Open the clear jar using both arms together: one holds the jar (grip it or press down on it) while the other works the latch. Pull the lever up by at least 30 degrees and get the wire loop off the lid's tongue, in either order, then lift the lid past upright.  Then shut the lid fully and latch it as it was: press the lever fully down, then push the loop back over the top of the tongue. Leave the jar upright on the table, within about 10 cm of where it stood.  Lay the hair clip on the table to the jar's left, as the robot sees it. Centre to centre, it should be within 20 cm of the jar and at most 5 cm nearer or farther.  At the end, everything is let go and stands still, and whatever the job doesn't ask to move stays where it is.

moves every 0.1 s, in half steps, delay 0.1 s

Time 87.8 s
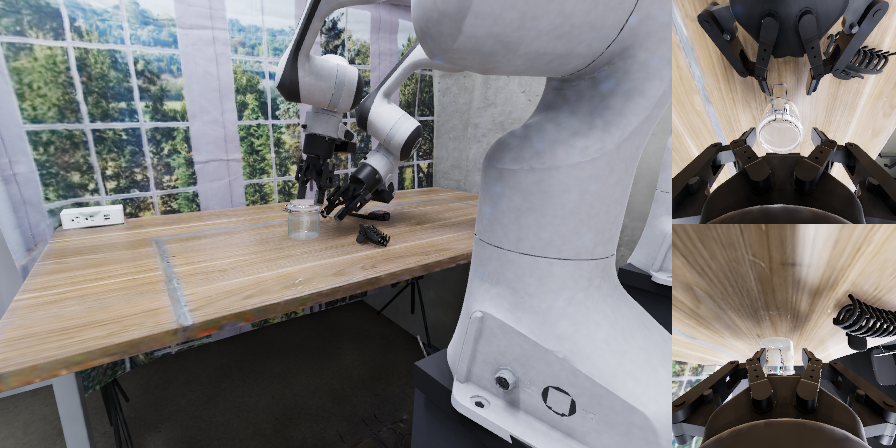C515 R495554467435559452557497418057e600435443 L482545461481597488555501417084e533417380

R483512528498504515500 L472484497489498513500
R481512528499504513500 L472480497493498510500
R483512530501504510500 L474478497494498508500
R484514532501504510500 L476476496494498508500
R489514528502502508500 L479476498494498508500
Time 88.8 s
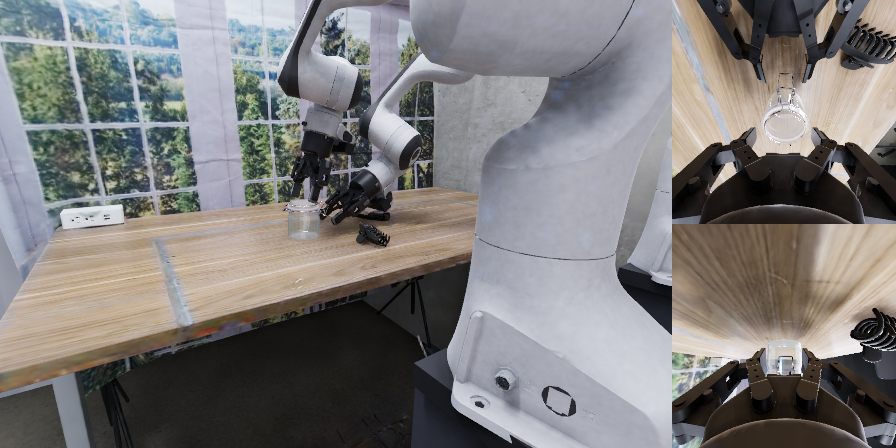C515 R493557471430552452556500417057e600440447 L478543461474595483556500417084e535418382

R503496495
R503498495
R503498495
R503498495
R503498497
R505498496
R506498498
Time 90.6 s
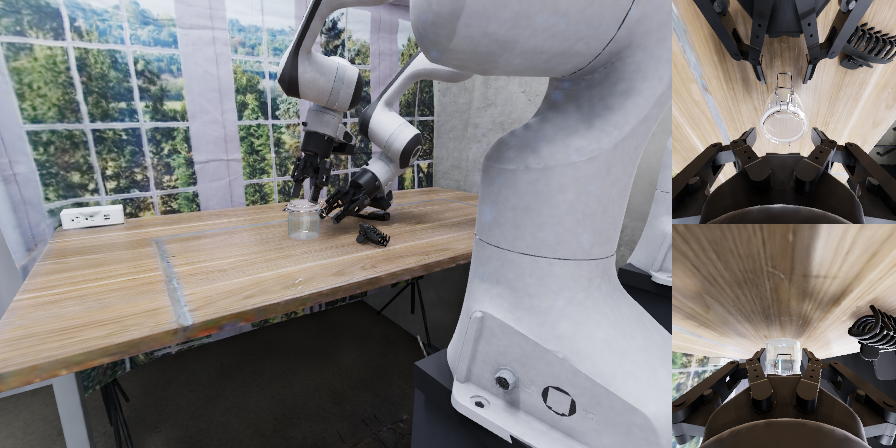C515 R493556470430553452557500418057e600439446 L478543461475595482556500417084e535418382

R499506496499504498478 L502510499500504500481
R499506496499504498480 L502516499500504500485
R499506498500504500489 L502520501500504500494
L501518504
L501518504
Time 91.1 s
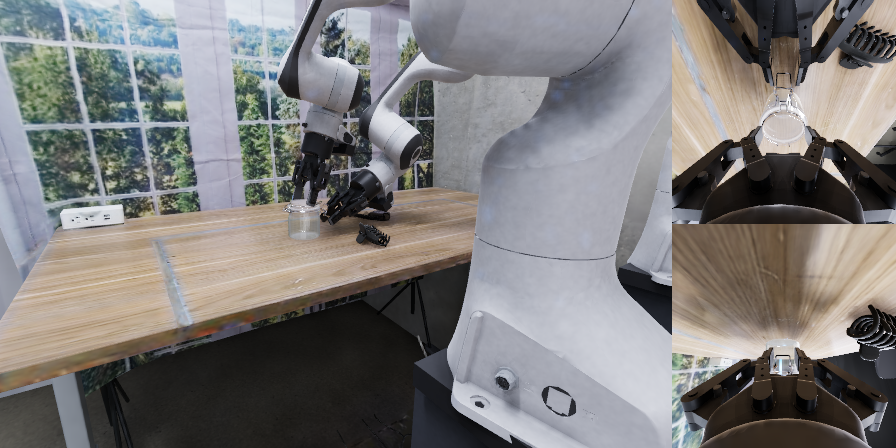C515 R493556469430552452556499417034e600439446 L478544460475595482556499417065e535418382

L501518504
R499502502 L501518504
R499500502502500499478 L501516502500502500484
R498500501502500499478 L502516501500502500484
R498500499502500499480 L502514501500502500487
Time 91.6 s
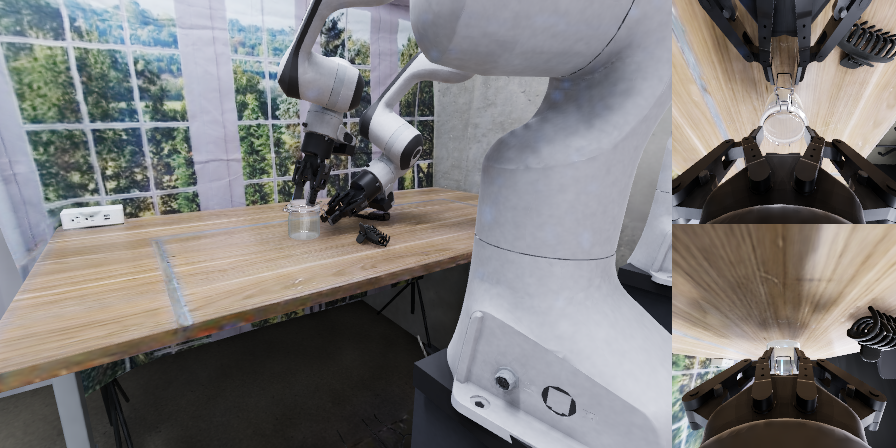C515 R493557470429553453555499416028e600439446 L478544460474595483556500417062e535418381

R499500496500500500489 L502516499500500500488
R499500496500498500490 L502514499500500500488
R499500496500498500490 L502514499
L504514499
L504514499
L504514499
L504514499
L502502499501500498490
L502490499503500495490
L501486498507500488490
L501482498513500480490
L499478498520500469490
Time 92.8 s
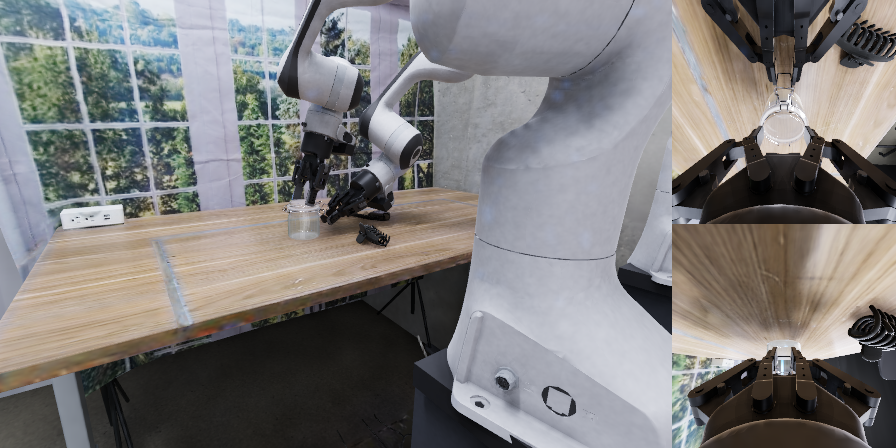C515 R493556470429553453555500416023e600439446 L478544460475595484555500417061e534417381

L499474498527500461490
R502504501 L499472496531500454490
R504504501 L499472496532500452490
R504504501 L496472495534500451490
R502504501 L495474495534500451490
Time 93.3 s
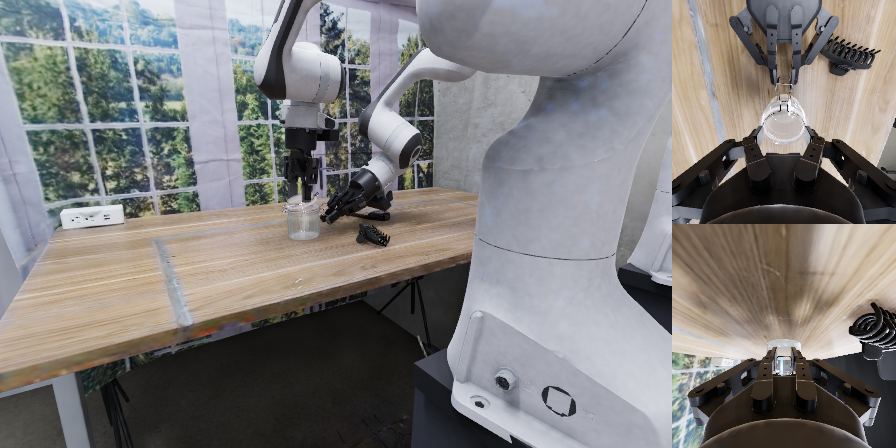C515 R492556470430553453555500417023e600439446 L476541459499600498555499417061e527414375

R502504501 L494474493534500451490
R502504501 L492476494534500451490
R502504501 L492478494534502451490
R502504501 L490478494534502451490
R503504503 L489480497534502451490
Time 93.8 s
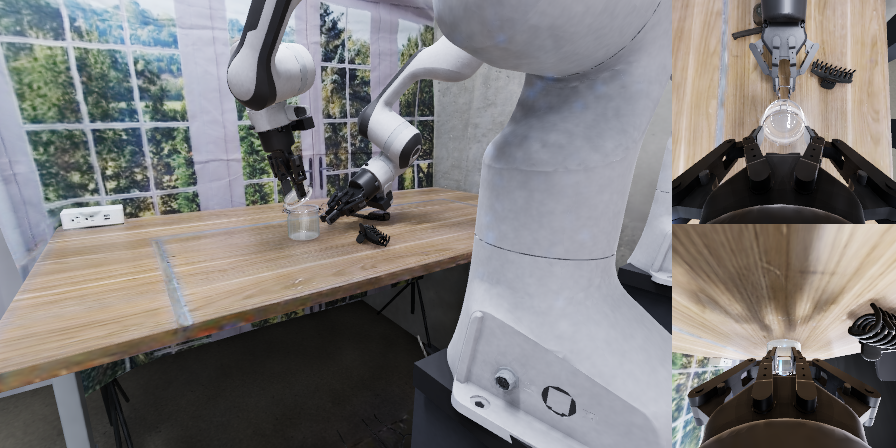C515 R493556469430554452556500417023e600439446 L474538457528594518556499417061e518413369

R502502508 L485482500536504450490
R499500513 L483484505535504449490
R499500513 L481486505535504449490
R499500513 L481488505537504448490
R499500513 L480488503537504448490
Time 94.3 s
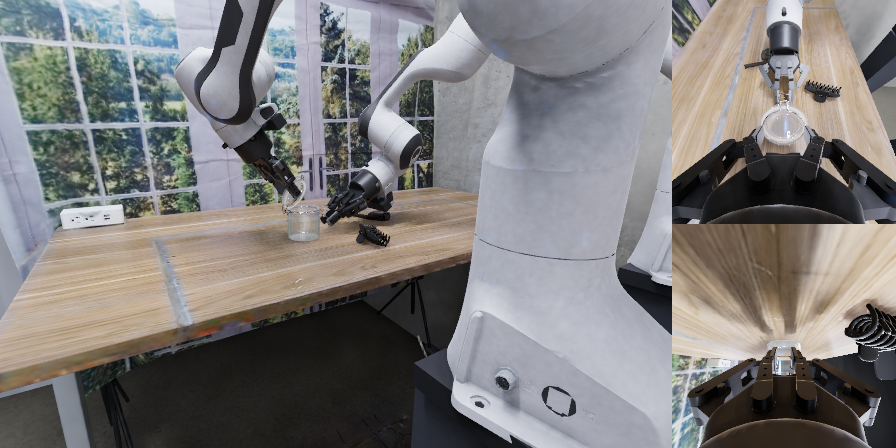C515 R493557468431554452557499418023e600439446 L472537454555575537557499418061e506418365

R499500513 L480490503537504448490
R499500513 L478492504537504448490
R497500513 L478494504537504448490
R497500511 L478496502537504448490
R497500511 L478498502538502450490
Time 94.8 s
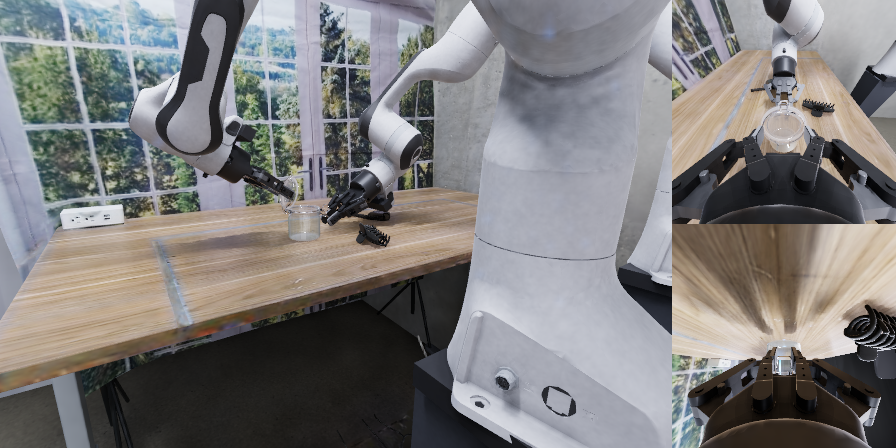C515 R493557468430553452557499418023e600439446 L469537452572550548557498418061e493427363

R496500509 L477500500537502452490
R496500507 L478500502533502455490
R496500507 L480500502530504460490
R495500505 L480500502528504465490
R495500505 L482500501526504468490
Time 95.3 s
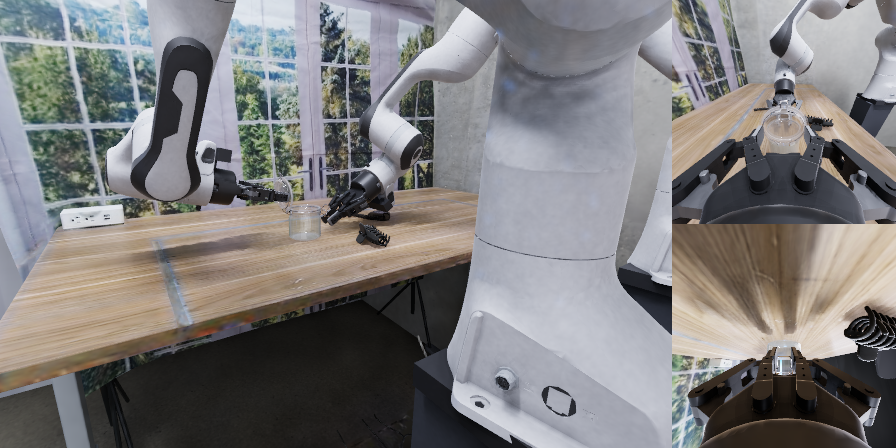C515 R493557469430553452556499417023e600439446 L467538451581520555557498418061e481442361

R495500504 L484500500523502471490
R494500502 L483500499522502475490
R494500500 L485498498519502478490
R494500500 L485498500516502483490
R494500500 L487496499513502486490
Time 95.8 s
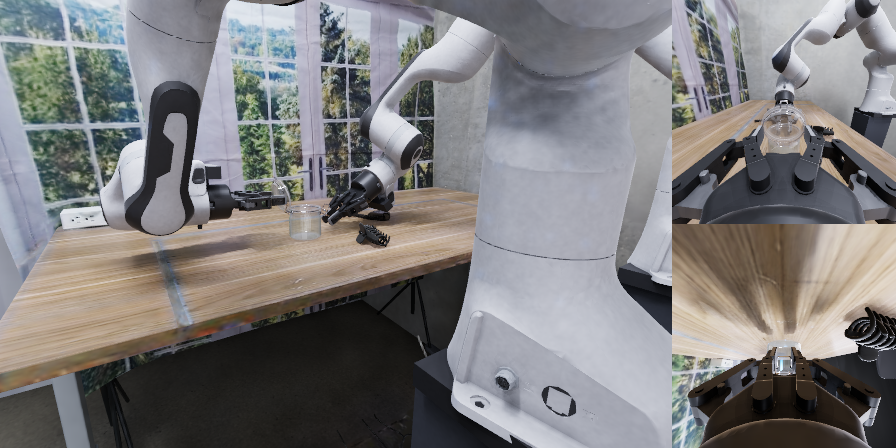C515 R494557470430553452556499417023e600439446 L465539451583502556556498417061e476453359

R494500500 L487496499512502490490
R495500497 L490494501509502493490
R495500497 L490494501507502496490
R495500497 L492494500505502496490
R496500495 L491494498505502496490
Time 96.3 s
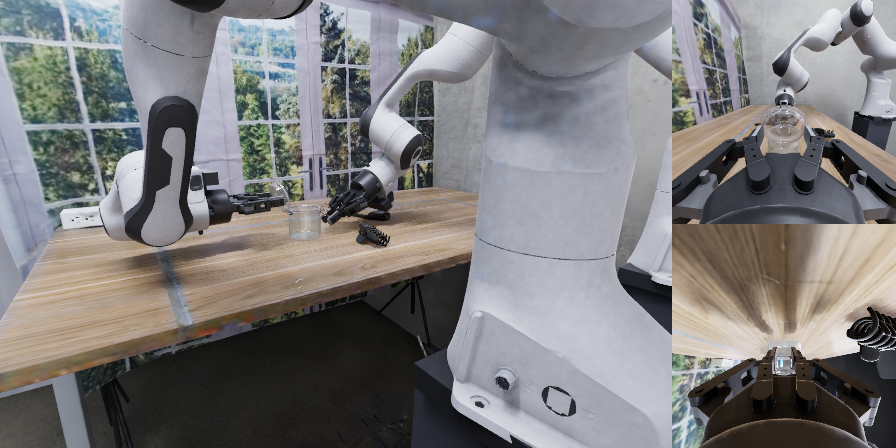C515 R493557470430553453555499417023e600439446 L465539451583497556556498417061e474457359

R496500495 L493494498505502496490
R498500494 L493492498
R498500492 L495492497
R500500494 L497492497
R500500494 L497492497
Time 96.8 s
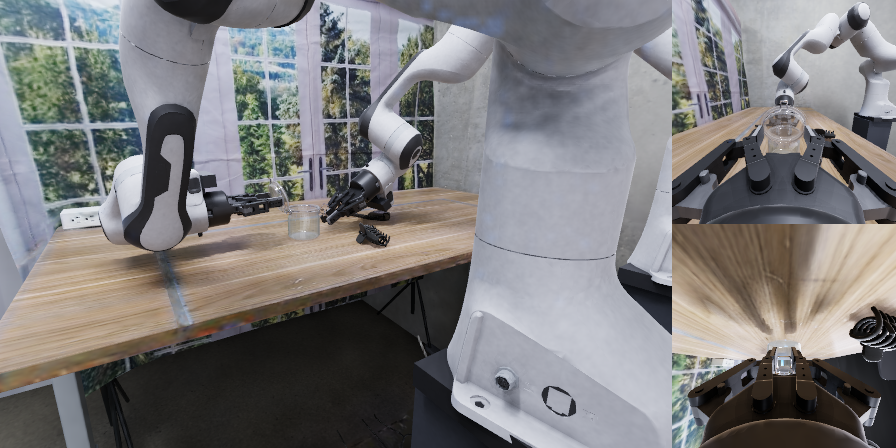C515 R493557471429553453555500417023e600439446 L464539451583494556556499417061e473459359

R502500493 L499492498
R502500493 L499492498
R503500495 L499492498
R503498495 L500492500
R503498495 L500494500
R503498495 L500494500
R503498497 L502496499
R503498497 L502496499
R503498497 L502496499
R503498497
R503498497
R503498497
R503498497
R503498497
R503498497
R503498497
R503498497
R503498497500500500539 L502500499499500502490
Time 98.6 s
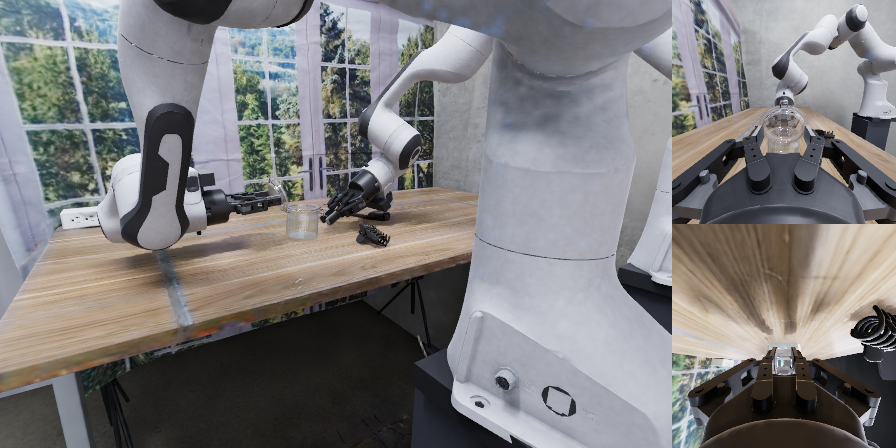C515 R492557470429553453555500417023e600439446 L464538451583494555555500417061e473459358

R503498497500500500539
R503498497500500500539 L502498501494500508490
R502496499501500502531 L503498503491498513490
R502494501501500502522 L506500507486498518490
R505494503501500502514 L507502510482498524490
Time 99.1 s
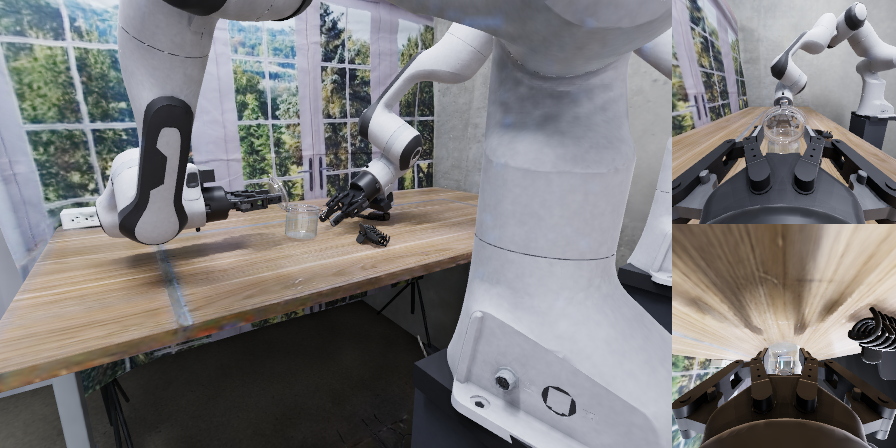C515 R493557470430553453555499417052e600439446 L464537450584497554554500416061e474456358

R510492507501500502506 L512502513478498531490
R516490512 L514502515475498536490
R523490514 L519502515471498544490
R528490517 L521502515467498547490
R529490515 L521502515464496550490
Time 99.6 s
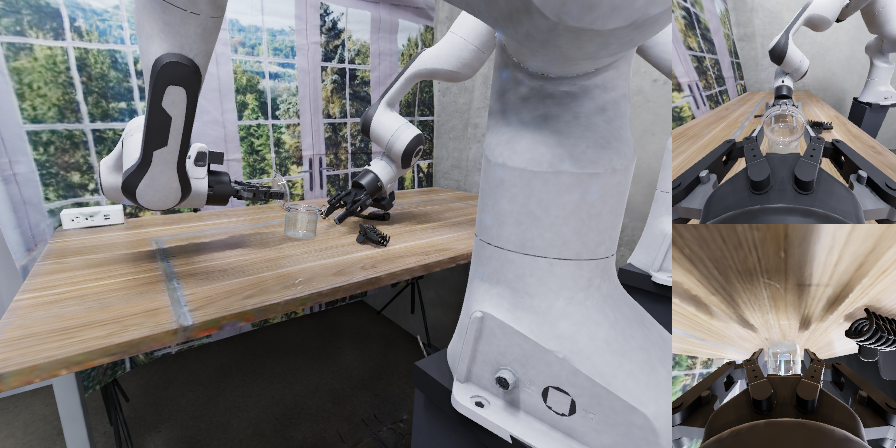C515 R494556471429553454554499416062e601438446 L465536452583518553554501416061e480444360

R529490513 L522500512463496552490
R524492510 L522502511463496552490
R521492507 L522502511465496553490
R516494504 L522504511465496551490
R513496503 L521506509465496551490
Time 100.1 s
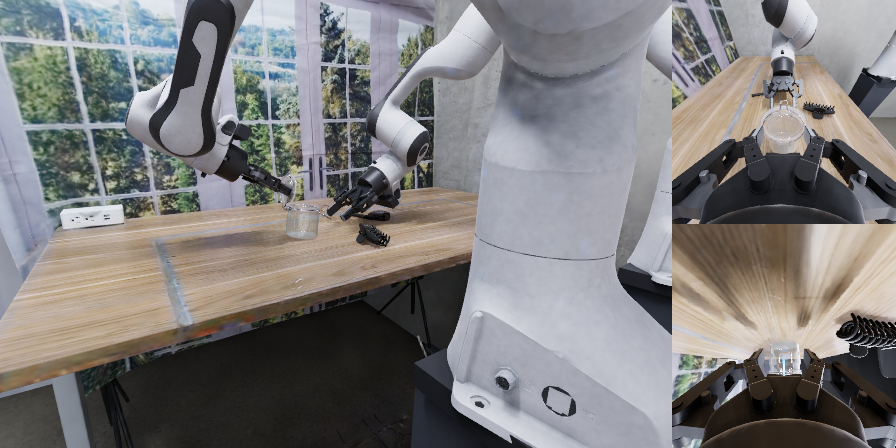C515 R498555474429553454554498416062e603437447 L469535455572553545554500416061e494427363

R511498501 L519506509466496551490
R508500500 L518508512467494553490
R506500498 L516508512469494552490
R506500498 L516508512468494550490
R506500498 L516508512468494550490
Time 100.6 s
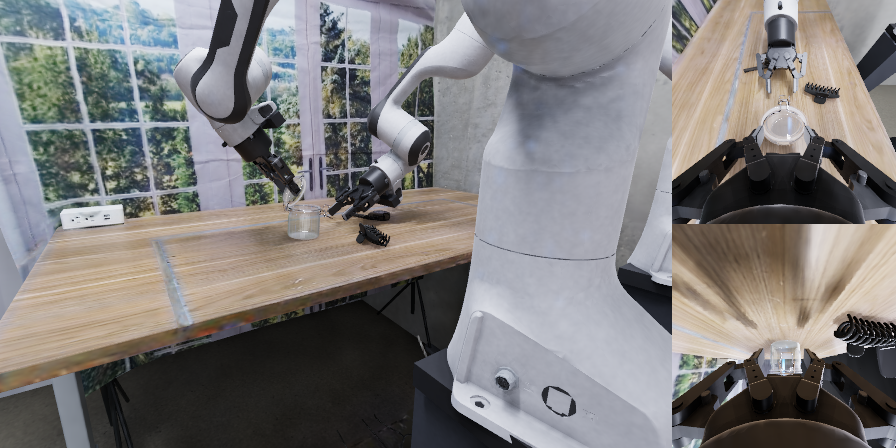C515 R499555474429553454554498416062e603436447 L473536456550581531553499415061e508417366

R504500501 L514510515468494550490
L513510517470496550490
L511512518471496552490
L509512518472496549490
L509514518476494548490
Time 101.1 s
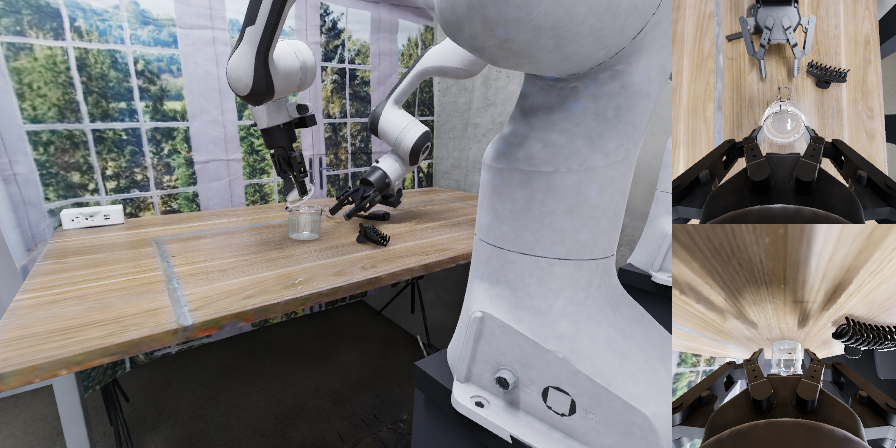C515 R500555474429553453555500417062e603436447 L476538457522597511553498415061e519413369

L507514519477494544490
L505514519480494541490
L502512520482496538490
L500516523485496535490
L498518523486496533490
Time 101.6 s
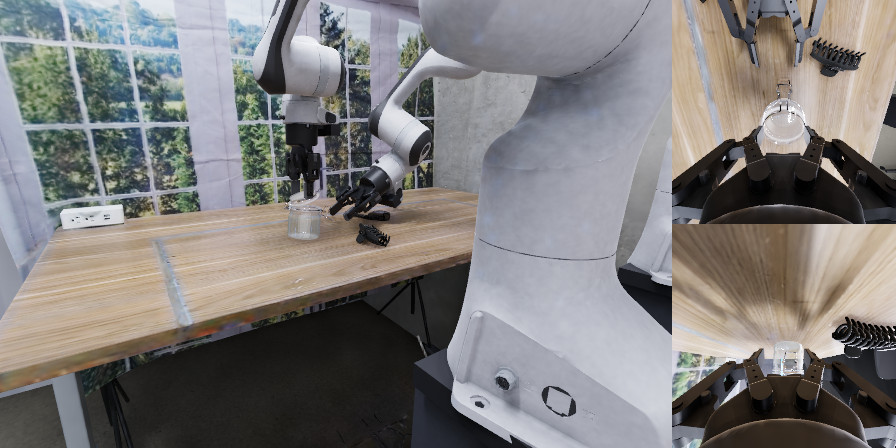C515 R500555474429553453555500417062e603436447 L478539457497600495554498416061e528412373

L498522523485496529490
L498522523487496527490
L496522524488498522490
L495518526491498519490
L494516529492498517490
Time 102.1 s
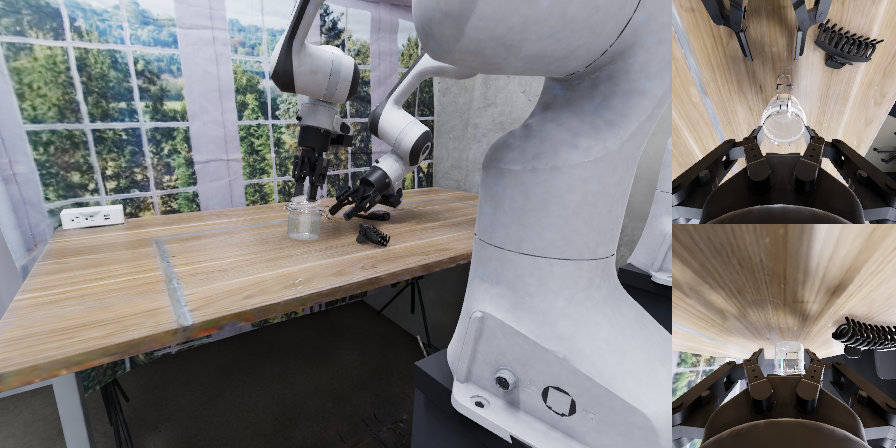C515 R500555474429553453555500417062e603436447 L479541457480597486554499416061e532414376

L492518529496496514490
L494522529497496511490
L494520529498498509490
L494518529498498507490
L494514531500498506490
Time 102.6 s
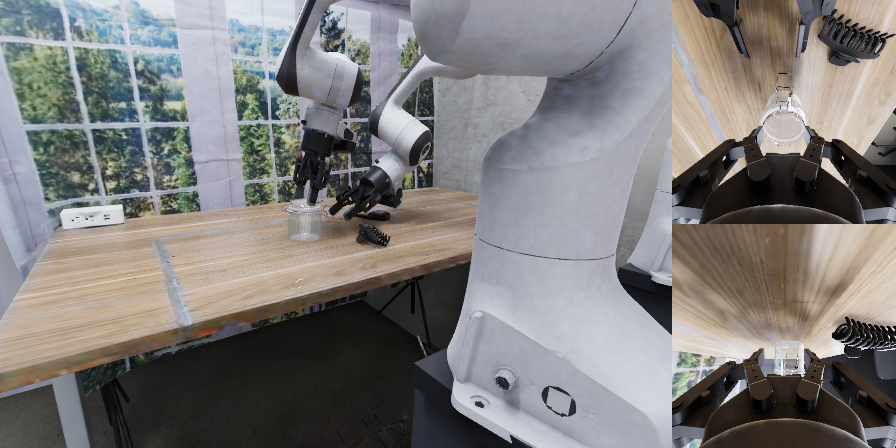C515 R500555474429553453555500417062e603436447 L479543457477596483554499416061e534415378

L494510531500498506490
L494508531
L496508530
L497508526
L497508519
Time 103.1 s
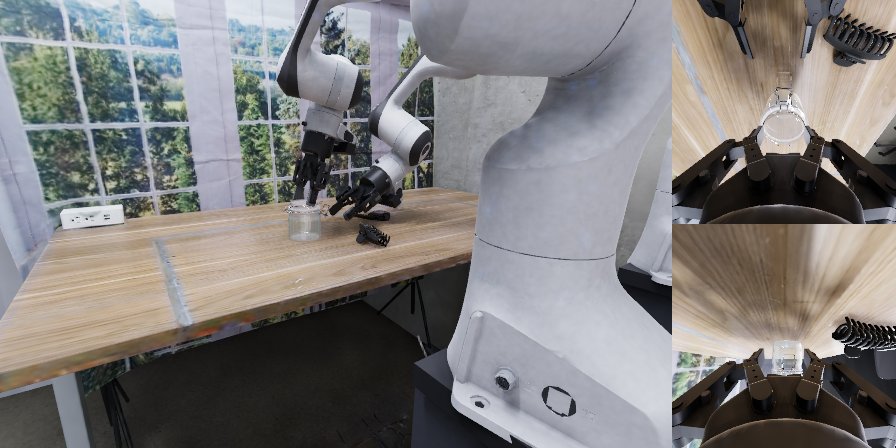C515 R500555474429553453555500417062e603436447 L479543459475595483555499416061e534416380

L496506509
L499506502
L499506496
L501506496
L501506496
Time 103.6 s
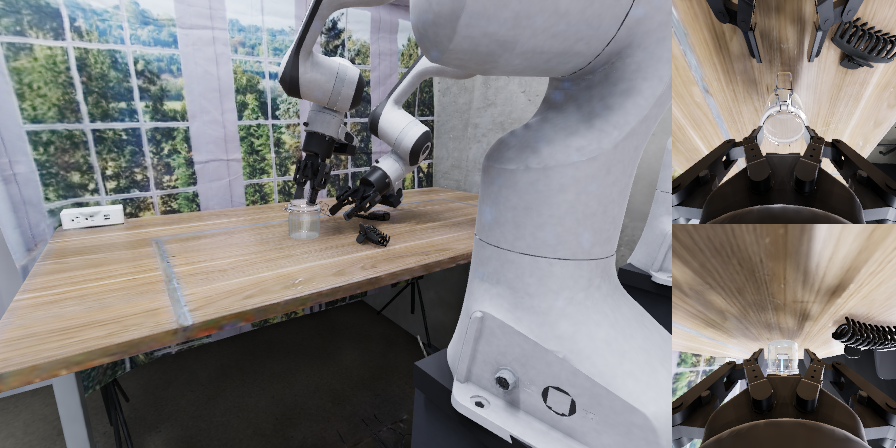C515 R500555474429553453555500417062e603436447 L478543461474595483555500416061e535418381

L501506496
L501506496
L501506496
L501506496
L501506496
L501504496
R501500502500500500460 L501504496
R503498503500500500460 L501504496
R503498503500500500460 L501504496
R501498504500500500465 L501504496
R501498502500500500474 L501504496
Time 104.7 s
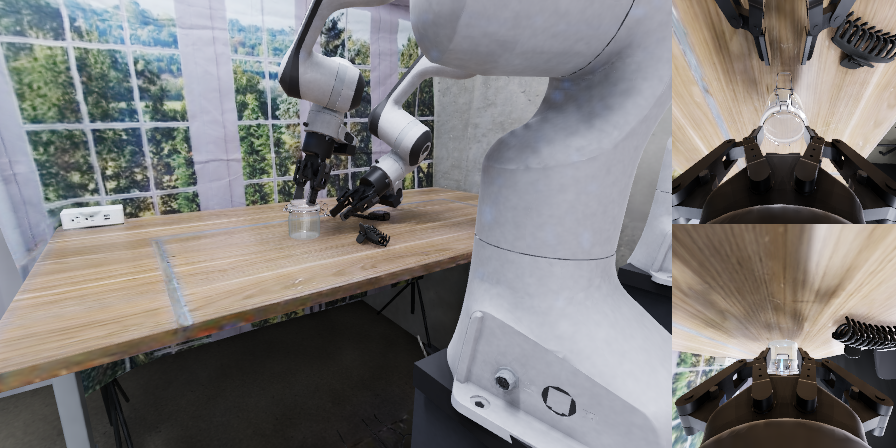C515 R500555474429553453555500417038e603436447 L478543461474595483555500416061e535418382

R498498501500500500483 L501504496
R496498499500500500491 L501504496
R493498496 L501504496
R485500492 L501504496
R480502489 L501504496
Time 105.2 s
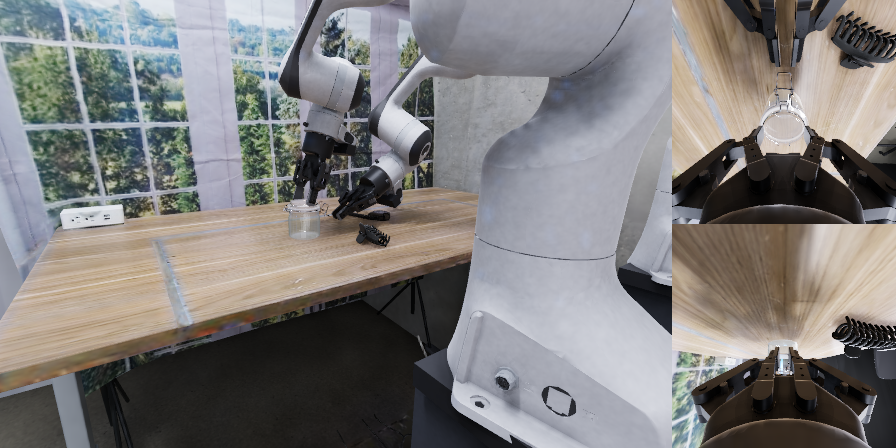C515 R500554474429553453555500417016e603436447 L478543461474595483555500416061e535418382

R478508488 L501504496
R474512491 L501504496
R473516493 L501504496
R472520497 L501504496
R468524498 L501504496
